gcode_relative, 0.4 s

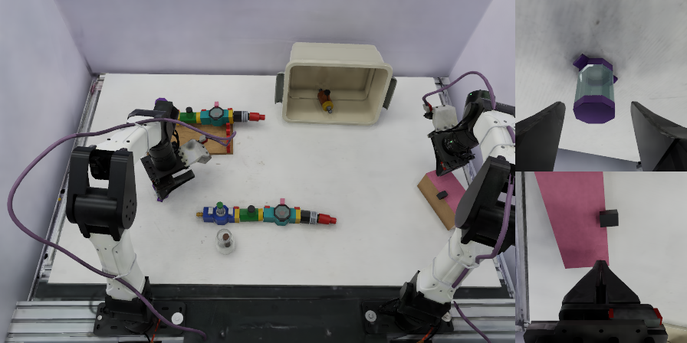R 340 -429 108, 25 7 -96, -28 96 0, 0. L 329 296 51, 2 0 -100, -86 -51 -1, 61. Camera -184 49 954, 52 -1 -85, -1 -100 1

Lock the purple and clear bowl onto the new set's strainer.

T2 G91 G1 X-0.2 Y-0.2 Z0.1 A0.0 B0.0 C0.0 S61.8
